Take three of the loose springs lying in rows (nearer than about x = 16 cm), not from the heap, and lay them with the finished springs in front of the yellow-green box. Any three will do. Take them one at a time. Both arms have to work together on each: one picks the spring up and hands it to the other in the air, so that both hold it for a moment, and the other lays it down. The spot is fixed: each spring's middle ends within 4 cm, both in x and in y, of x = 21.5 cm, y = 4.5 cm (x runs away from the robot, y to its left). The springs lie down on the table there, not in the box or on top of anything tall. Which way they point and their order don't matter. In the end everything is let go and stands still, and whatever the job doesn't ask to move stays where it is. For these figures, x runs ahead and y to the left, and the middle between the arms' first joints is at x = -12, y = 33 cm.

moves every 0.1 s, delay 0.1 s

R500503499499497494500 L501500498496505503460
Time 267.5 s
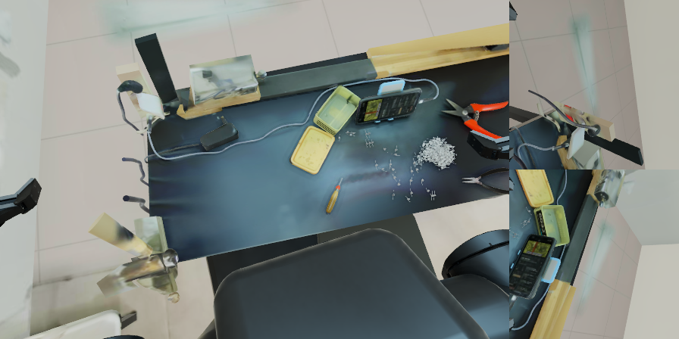C578 R601625306450558564579500562107e611642214 L391626276513557581599499485107e413635177

R499505499498495488500 L503500495493510506460
R498509498497492483500 L503501494490515510460
R497512497497489480500e528470483 L503502493487517512460
R497515496496486477460e532463482 L505502495485519514460
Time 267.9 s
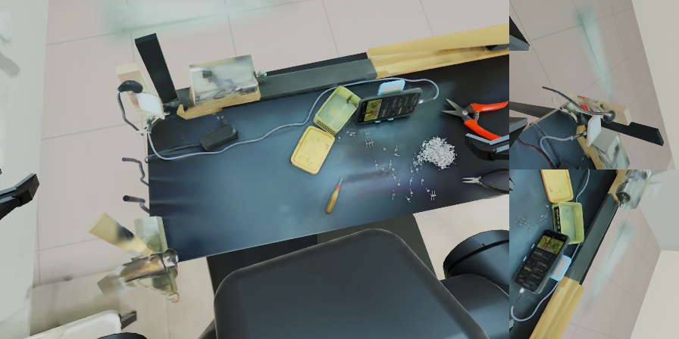C578 R601627306456568559572487569107e617637212 L393625274519567572594507468059e406626174

R498516494495484475460 L507502497484522515460
R495519494494482476460 L511504502482523515474
R493521494494480476460 L514505506481524516487
R492524494494477477460 L526509518483524515500
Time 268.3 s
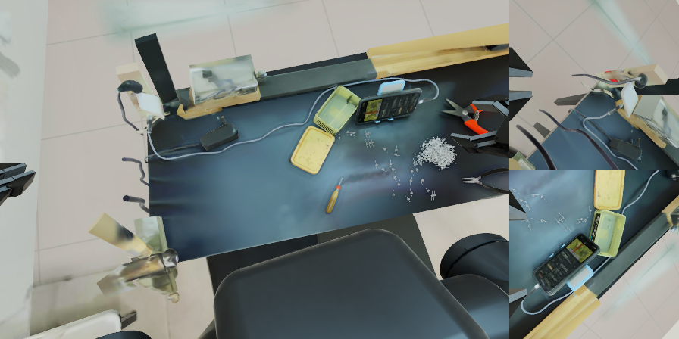C578 R600633304471584545545470584060e629622208 L397625274522586547576515437013e395605176

R491526494493476478460e525458507 L536512528484522513500
R492528495494475479473e522460511 L541512530489516508500
R491529494494472480486 L539511530494510505500
R489531493494471483495 L544513529497506501500
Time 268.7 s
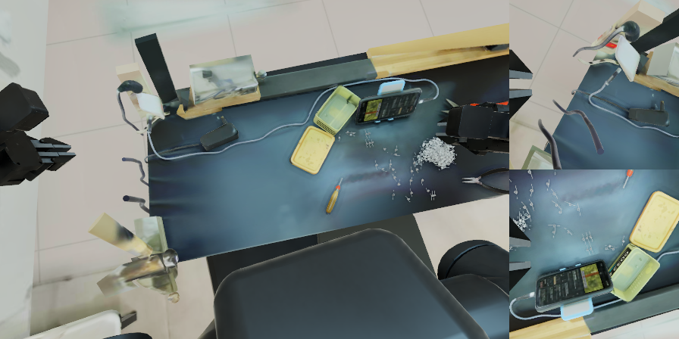C578 R596642303486594531501469595013e638608211 L412630285518595525555512417010e387580194

R488532494495471485500 L550515530499503499500
R488532495496470487500 L559517529502502496500
R488532495496470488500 L566518529504501493500
R490531495497470489500 L569520524504500491500
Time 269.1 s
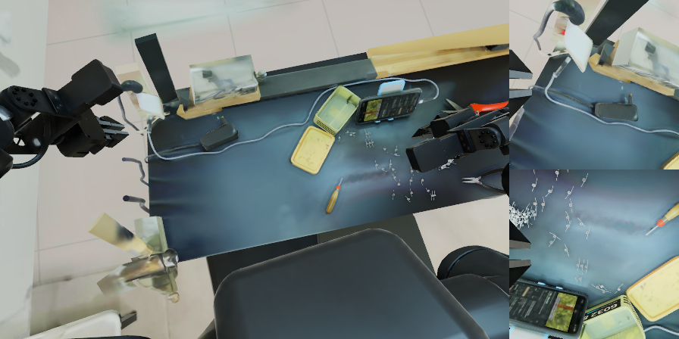C578 R590654302496597523454478586011e642598220 L435636298522594526552512416010e389564214

R489530495497470491500 L570520520505500491500
R490528495497471492500 L570520515505499490500
R491527496497471492500 L570520512505499490500
R492525496497473494500 L568519508505499490500
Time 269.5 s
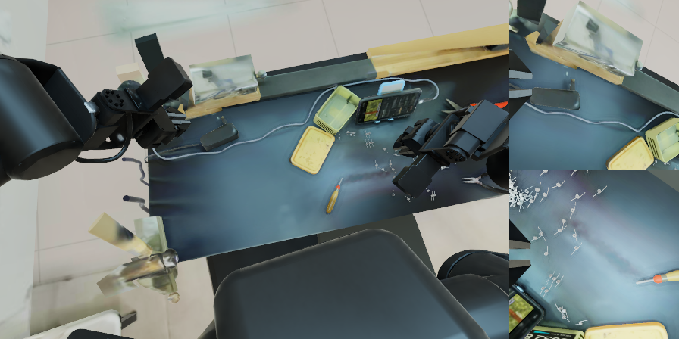C578 R585665301499598519419488557010e644592231 L464643306533588535556512418010e395565231

R493523496496474495500 L567519504504500490500
R495520496496476495500 L564518500504500490500
R496518497496477496500 L562517499504500490500
R496516497495478497500 L559516496503501491500
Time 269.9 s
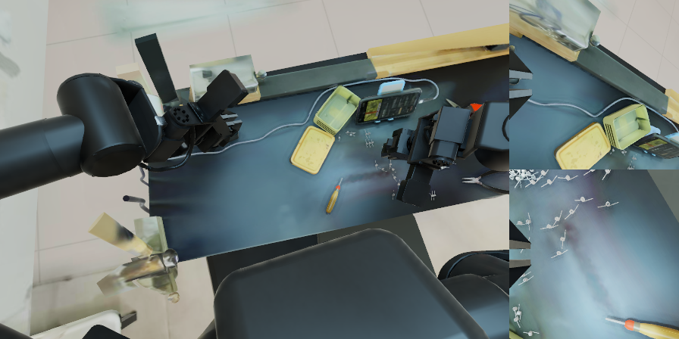C578 R581674300499599514403496523010e643588245 L490650309544579543559510420010e401572245

R498514497495480497500 L555516495503501491500
R499512498495483497500 L550514496503500492500
R499511498495485498500 L547513496502500493500
R500508498495487499500 L542511496502500493500
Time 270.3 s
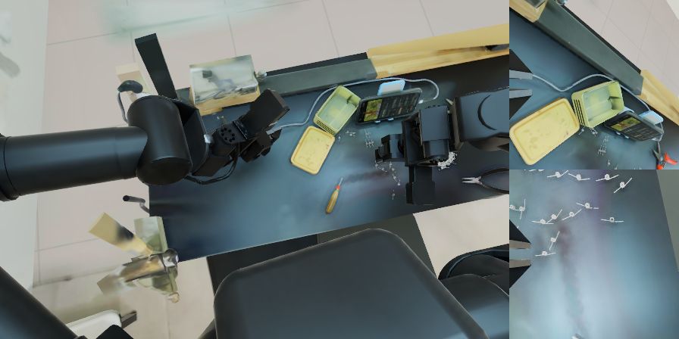C578 R579679299499600507400500495010e640586256 L512656307553571546559508420010e409582256

R501507498495489499500 L537510496503500494500
R501506499497492499500 L531509496502500495500
R501506499498495499500 L528507497501501496500
R501505499 L520504499501500497500
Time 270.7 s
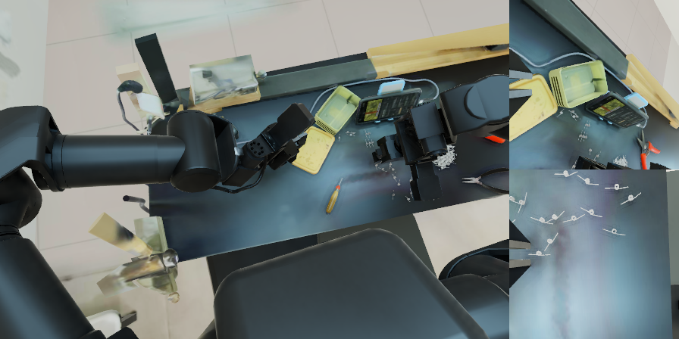C578 R579682299499600502402500481010e638584263 L526660305558565548560506420010e417590262

R501505499 L514502499
R501503499 L507501500
R501502499 L503499501
L501499502
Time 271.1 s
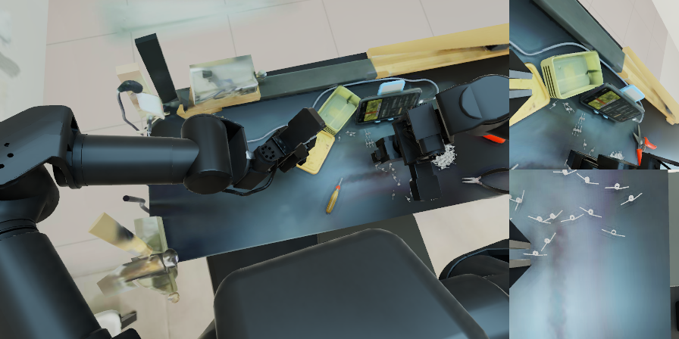C578 R579683298500600501402500480010e637584264 L530661305560564549560505420010e420593264

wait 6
R500503500
R501507500
R501508499
R501507499
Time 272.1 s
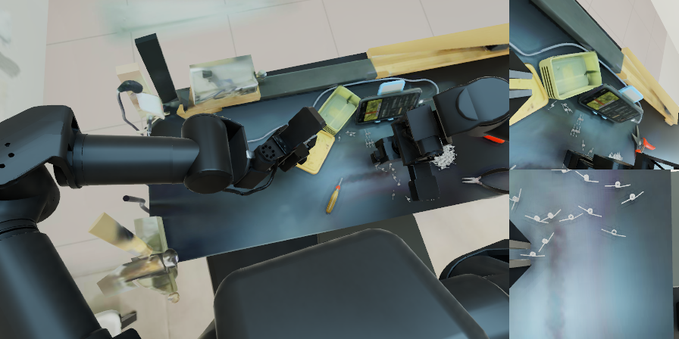C578 R579685298500600501402500480010e637584265 L531661305560564549560505420010e420593264

R500505499
R500504499500499500500
hold
hold
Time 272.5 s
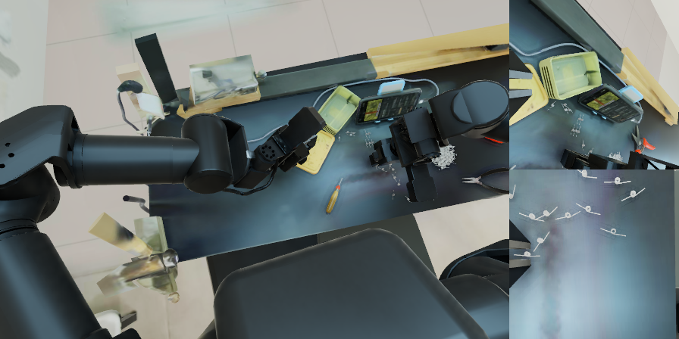C578 R579687298500600501402500479010e636584266 L531661305560564549560505420010e420593264

R500500500500500500490
R500500500500500500490
hold
hold
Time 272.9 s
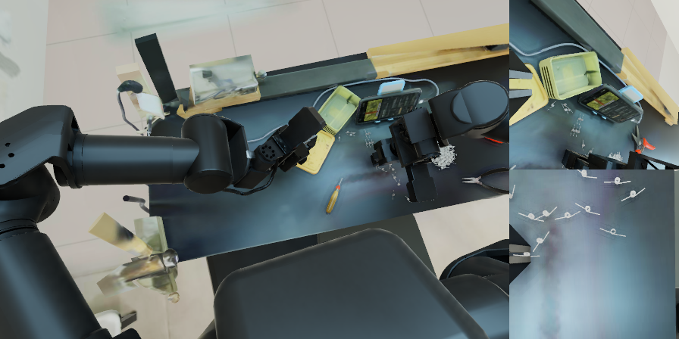C578 R579687298500600501402500479004e636584266 L531661305560564549560505420010e421593264

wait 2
R499497501497506501497 L506501498501500498500
R497493501494512502497 L513503497501500497500
R494488506492518503497 L521506494501499497500
R492485508490523504497 L525506494502499496500
R491484510489526504497 L531507492501499495500
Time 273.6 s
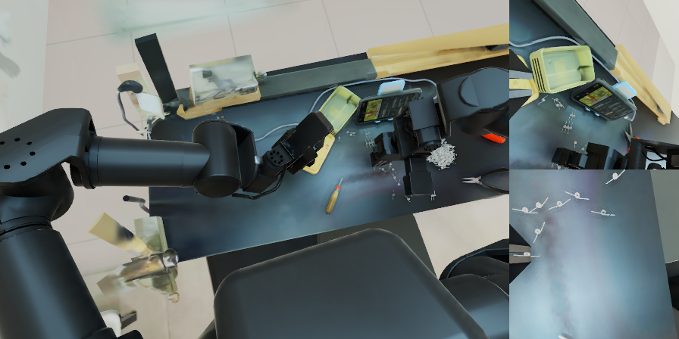C578 R577684298495599489400495500003e636584266 L537662304562560551561505421010e424597265

R489484509487528504497 L532508493501498495500
R489484510487529504497 L534507491501499495500
R489485511487529504497 L533507492501499496500
R489485510487528504497 L532506493501499497500
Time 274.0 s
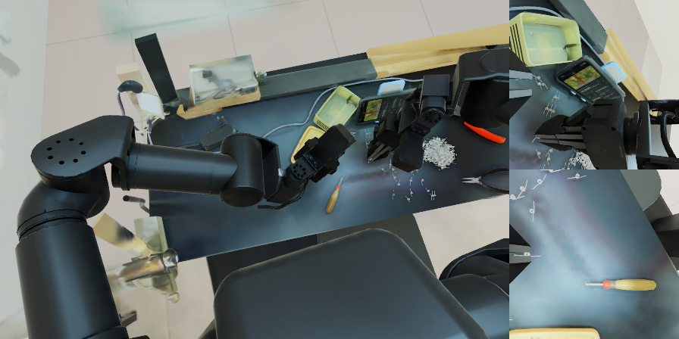C578 R572677300480595474410493543003e636584266 L550664301564554554563503422010e434606267

R490486509488527504497 L530505494501500497500e522525497
R493489508490522503497 L524504496e517523495
R495491507492518503497 L519506496499499499500
R497494505496510502497 L510503498
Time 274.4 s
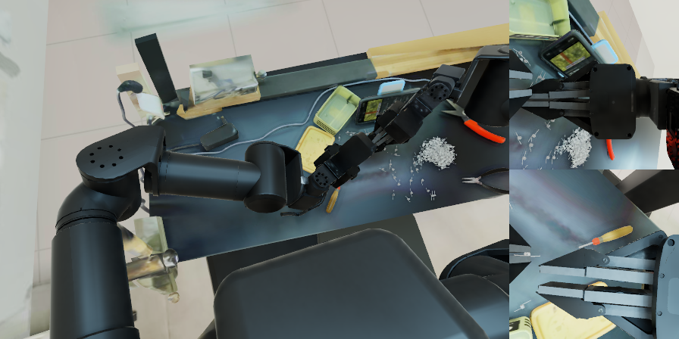C578 R569673303465588468432499573003e637584264 L561666300566550556564501423010e442614267

R499498503 L503502498
R500498502
R500498502
R499498502
R499498502
hold
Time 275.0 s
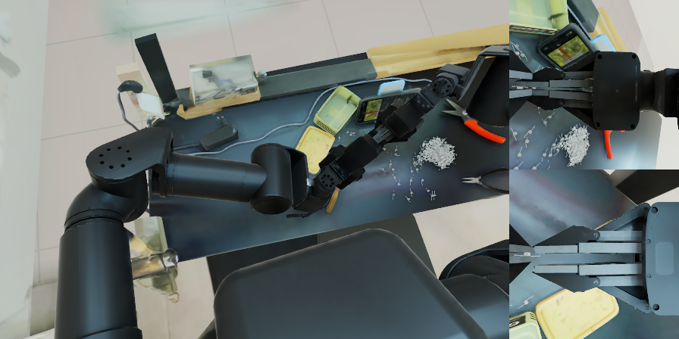C578 R568672304462587468436500577003e637584264 L563666299566550556564501423010e444616267

hold
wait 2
L502504501
L505507503
L507506502
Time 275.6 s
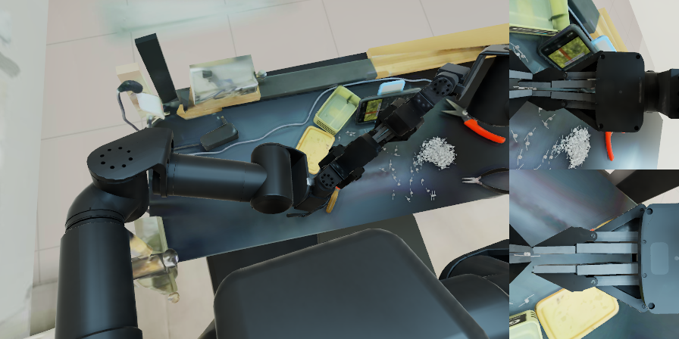C578 R568672304462587468436500577003e637584264 L564667300566550556564501424010e445616266

L506505501
L504503501500501500489e501512494
L502501500500501500489e498513493
hold
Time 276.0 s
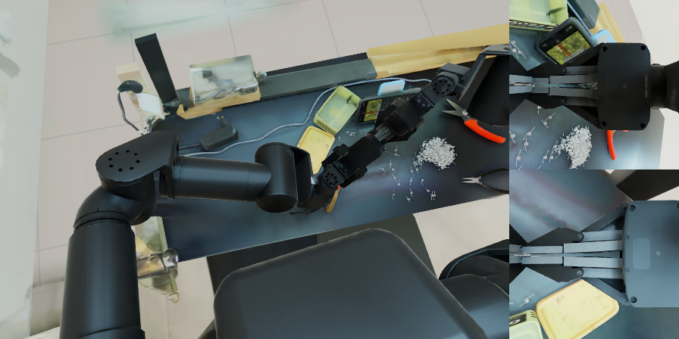C578 R568672304462587468436500577003e637584264 L566669300566551555564502423002e447619266

hold
hold
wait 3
R500500500500500500514
R500500500500500500508
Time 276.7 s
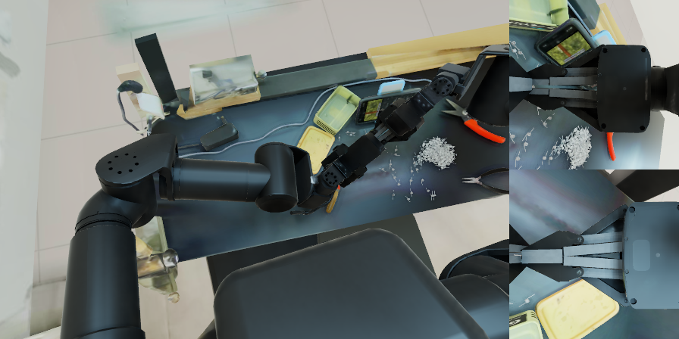C578 R568672304462587468436500577004e637584264 L565669301566551555564501423000e446620265

R500501500500500500505
hold
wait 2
R510501495505492498500 L495509499
R520500490509485496500 L490518498
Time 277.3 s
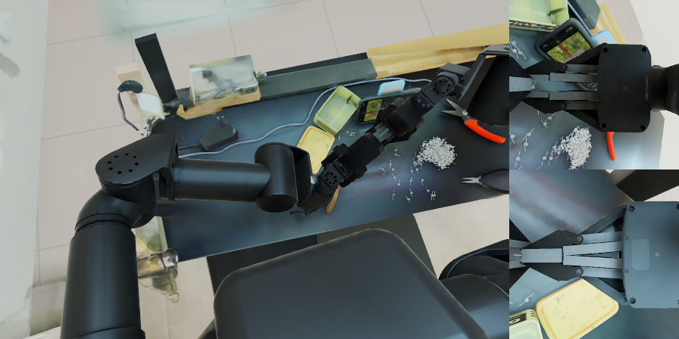C578 R569672304463587469434499575011e638584263 L566669300567550555563501423000e446621264

R525504482511480494500 L488523505
R525508477514477494500 L491521513e497513491
R523512470515474494500 L497516515e502513492
R522516466515473494500 L497518517
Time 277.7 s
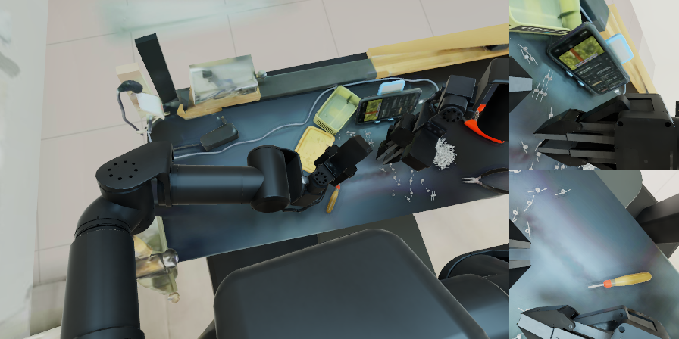C578 R580675296481596477413495549011e641586254 L563676303567550555563501422000e445624262

R518518464514474494500 L498516517
R517518464513475494500 L500514516
R513514470511478496500 L500512512
R510511476509482496500 L499511508e504510493
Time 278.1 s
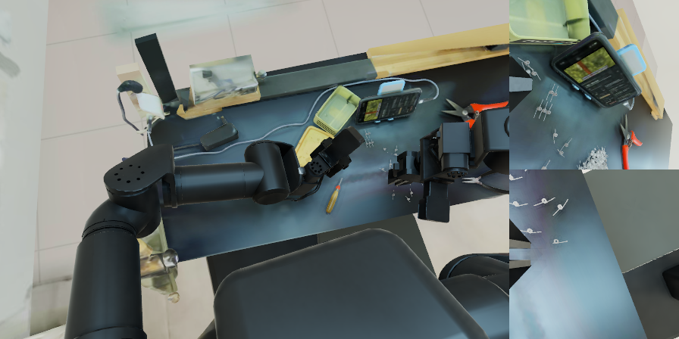C578 R588682283497600495401498511011e644589240 L562683309566551555563501423000e446626261

R504508486505491498500 L500506504500499499514e502510492
R499506492 L499503502499499499510
R500503498 L499501501500500500507
R500502499 L499500502
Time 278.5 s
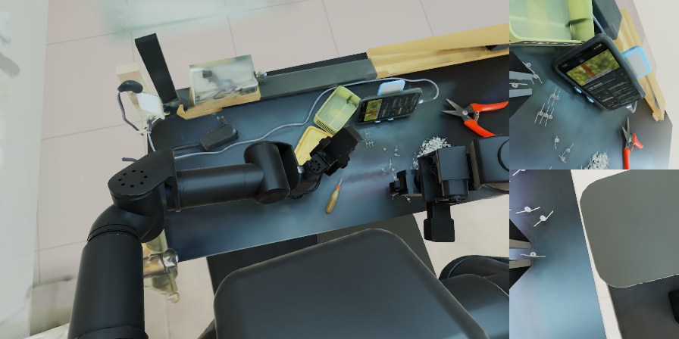C578 R589685279500600501400500499011e645590234 L562684310567550555563500423009e447629259

hold
hold
hold
hold
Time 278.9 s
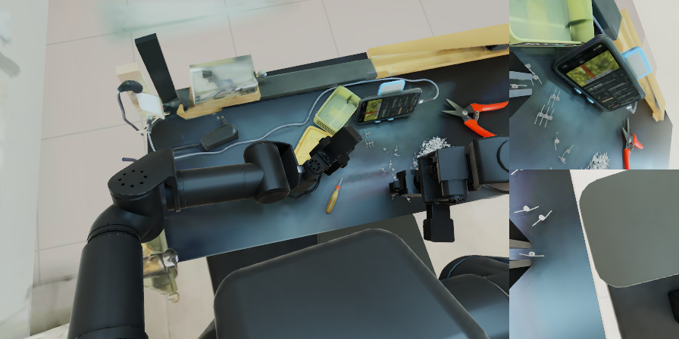C578 R589685279500600501400500499011e645590234 L562684310567550555563501423009e447629259

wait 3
R500502499
R500504499
R500504499
R500504499
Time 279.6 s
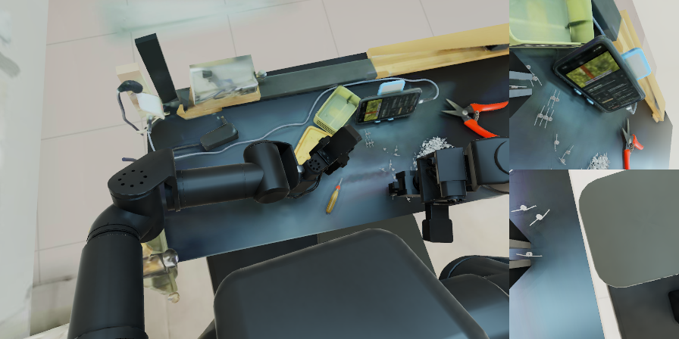C578 R589686278500600501400500499011e645590235 L562684311566550555564501423009e447629259

R500502500
R500501500
R500500500499499500489
R500500500499499500489
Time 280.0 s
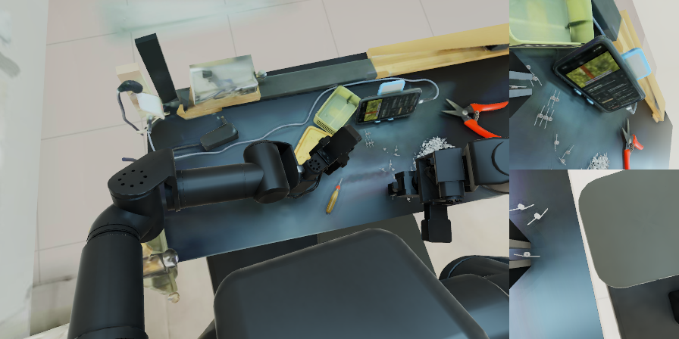C578 R589687278500600501400500499008e645590235 L562684311566550555564501423009e447629259

hold
hold
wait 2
R498494502497506501497 L500496497
R497488504493513503497 L500492495
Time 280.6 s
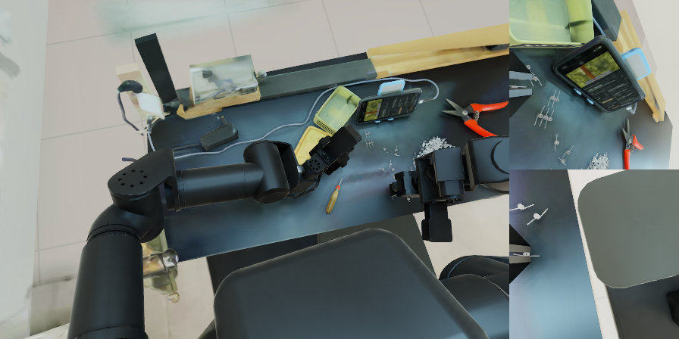C578 R589687278499600499400499501003e644590236 L562684311566550556564501423009e447629259

R493485513490519505497 L500486491
R490485519488523505497 L499482490
R486486526487525505497 L500479489e492500497
R483487529486526506497 L500479488e493502496
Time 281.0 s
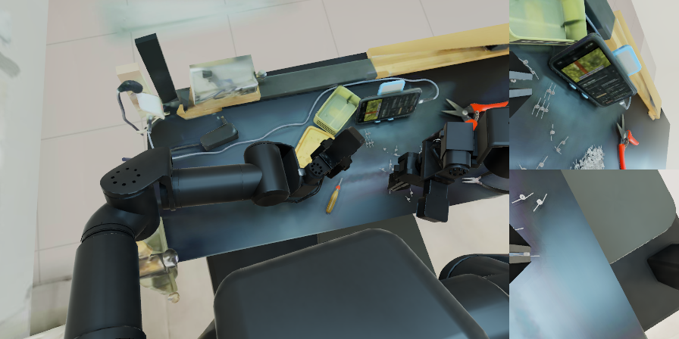C578 R585681282488598483405494531003e644589241 L561679307566550556564501423009e445627259

R481488532486525505497 L502480487
R479490532487524505497 L503482486
R478490530489520504497 L503484487
R478491528490517504497 L503486488
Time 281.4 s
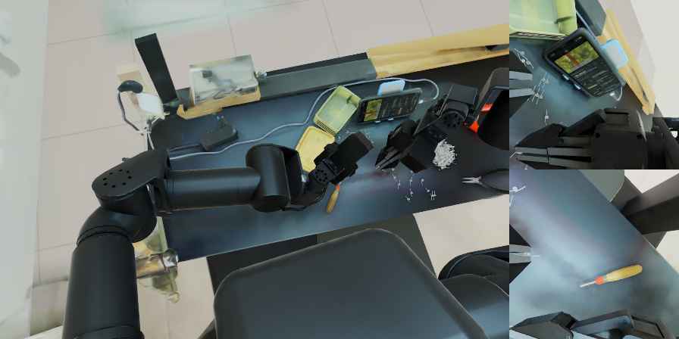C578 R576675295470591471424496565003e641586254 L562671302566550556564501423009e443627259

R480491523493511503497 L503489491
R484492518496507501497 L504491493
R490495509498503500497 L502494496
R497498503 L502497498e501504497
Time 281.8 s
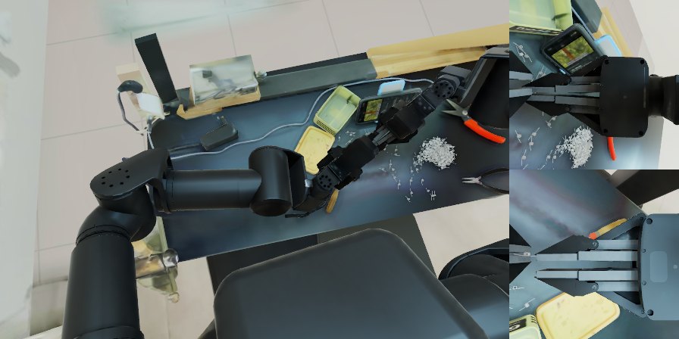C578 R569672303462587468435500576003e638584263 L563668299566550556564501423009e443627259

Le501504497
hold
hold
hold
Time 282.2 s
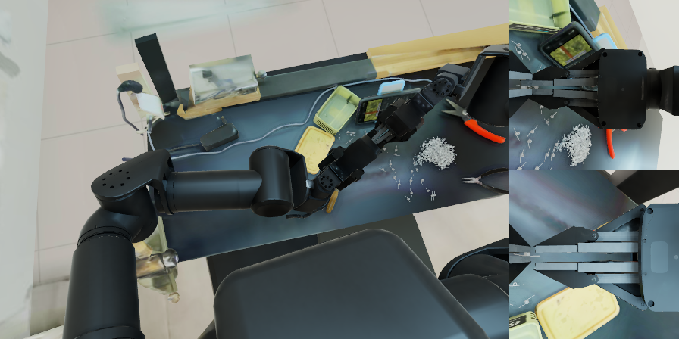C578 R568672304462587468435500576003e637584264 L563667299566550556564501423009e443628259

L503502501
L506504503
L506504503
L505503503
L504501502499499499490
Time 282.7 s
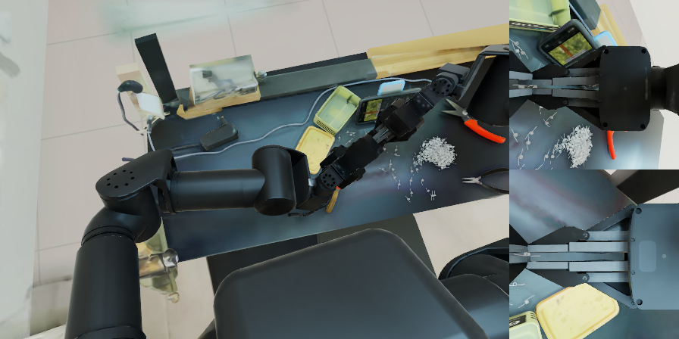C578 R568672304462587468435500576003e637584264 L565669300566550555564501423009e445628259

L503500501500499499490
L502499500
L501499500
L501499500
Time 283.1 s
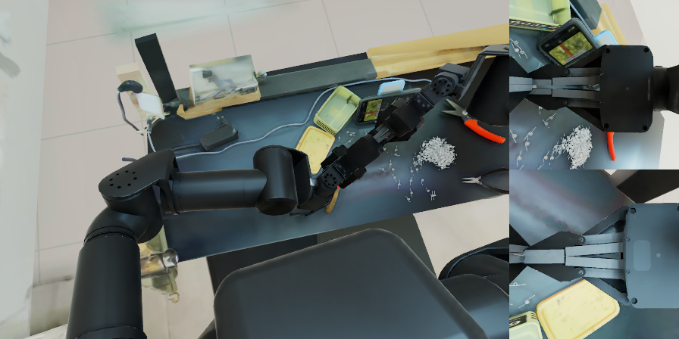C578 R569672304463587468435500576003e637584264 L565669300566551556564501423000e445629259

L501499500
hold
hold
R499500500500500500514
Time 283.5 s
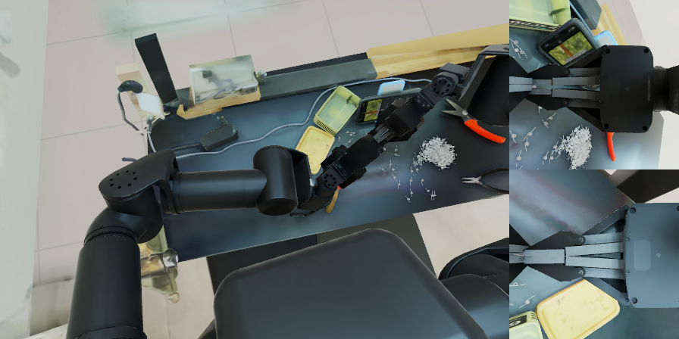C578 R569672304463587468435500576003e637584264 L565669300566550556564501423000e445629259

R500500500500500500508
R500500500500500500505 Le501505497
Le501505497
hold
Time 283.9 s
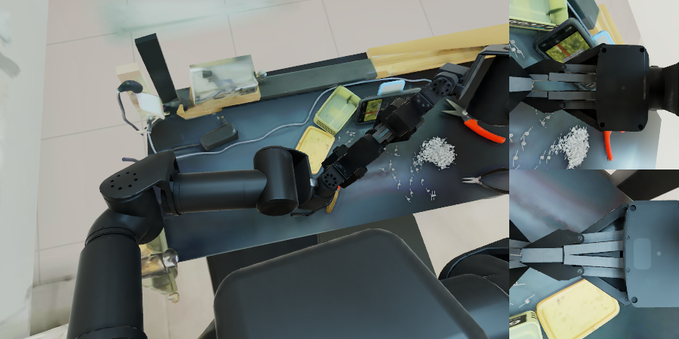C578 R568672304463587468435500576011e637584264 L566669300566549556564500423000e446629258

hold
hold
hold
hold
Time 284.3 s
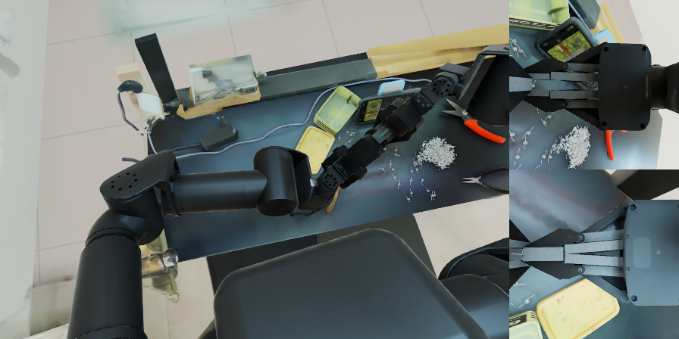C578 R568672304463587468435500576011e637584264 L566669300566550556564501423000e446630258

hold
hold
R509500503504495498500 L499507501
R519500506507490496500 L498515502
R526503509511486495500 L496521506
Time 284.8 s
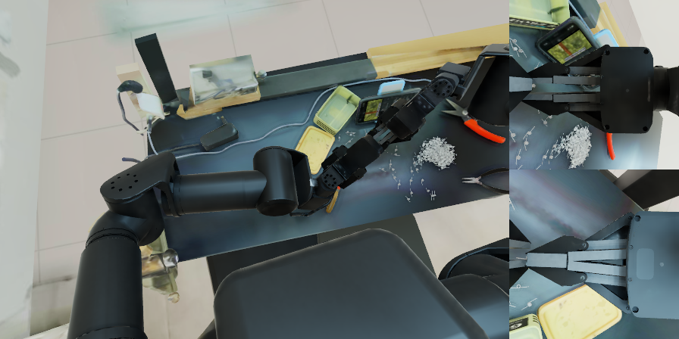C578 R571672304466589469431499572011e637584264 L566670300567550556564501423000e446630257

R530508509514482493500 L496522509
R530513508515480492500 L497520511
R529516508516479491500 L499519511
R528517506515479491500 L501516510
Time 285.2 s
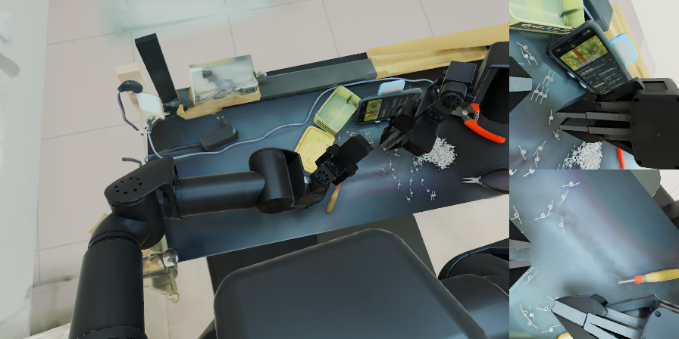C578 R583677308485597482413496549011e638584261 L564679304566550556564501423000e446632256

R525517503514480492500 L502514508
R520515501511484494500 L502511506
R516512499507487496500 L502508504e505508494
R509509498503493498500 L502504502500500500514e503507494
